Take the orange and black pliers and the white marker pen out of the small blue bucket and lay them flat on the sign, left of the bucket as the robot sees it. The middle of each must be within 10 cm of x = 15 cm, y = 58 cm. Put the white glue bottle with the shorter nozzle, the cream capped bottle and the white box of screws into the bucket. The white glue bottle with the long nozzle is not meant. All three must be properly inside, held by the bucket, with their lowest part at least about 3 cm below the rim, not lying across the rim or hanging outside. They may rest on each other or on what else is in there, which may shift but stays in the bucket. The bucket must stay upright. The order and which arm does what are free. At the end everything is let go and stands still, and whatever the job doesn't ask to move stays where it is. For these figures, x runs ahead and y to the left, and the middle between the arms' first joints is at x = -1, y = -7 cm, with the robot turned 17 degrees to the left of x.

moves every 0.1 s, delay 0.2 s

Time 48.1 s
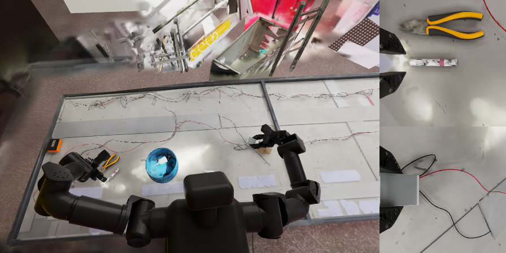C562 R603796378450583524543500590048e623728279 L362796317500600500577500437028e384662272

R496468499
R498483498
R500493499
hold
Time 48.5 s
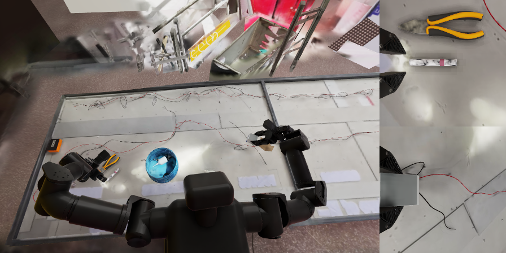C562 R601782378450583524543500590048e627724277 L362796317500600500577500437028e384662272

hold
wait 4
R493500502500500501490e498502502
R475501507501500505490e494506506
R448501514502499509490e487511513
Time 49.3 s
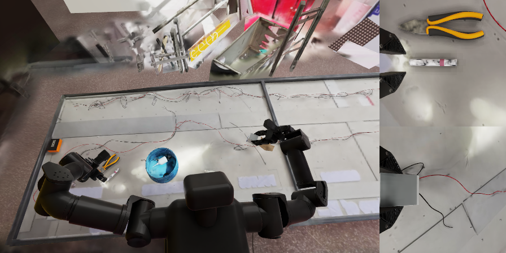C562 R601782378450583524543500590048e627724277 L362796317500600500577500437028e384662272

R422499519501497512490e480515522
R397492521501495515490e473517530
R375484519501494516490e466516536
R359475511501491515490e460513541
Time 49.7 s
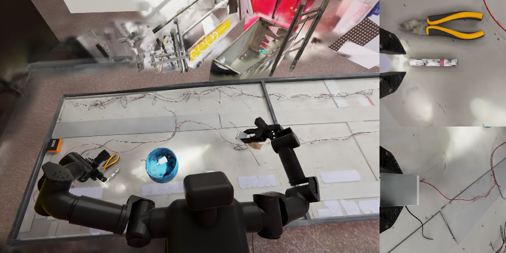C562 R578782383439575524542505591048e621728283 L362796317500600500577500437028e384662272

R348466498500487513490e454507547
R344459481500484510490e449499550
R405471484501489505490e468496531
R409471472502487502490e466491531
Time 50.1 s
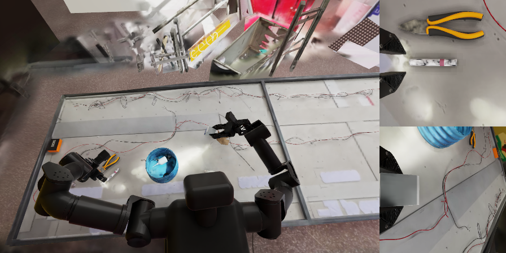C562 R523774386422561515529514595048e606732298 L362796317500600500577500437028e384662272

R395473455501485498490e455484538
R372466425503477496490e442476544
R399477421506478491490e445469539
R426490422508479488490e449466532
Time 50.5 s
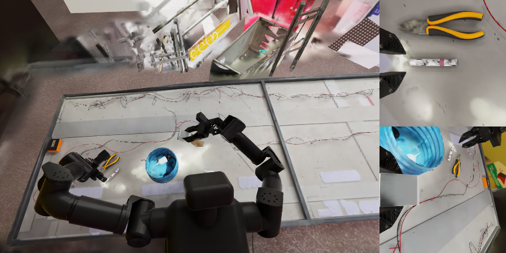C562 R480763370420560499509515598048e590728313 L362796317500600500577500437028e384662272

R449500428510481486490e453465525
R469508439511483485490e459467519
R483511453511486486490e466471513
R492510468509490490490e475478508
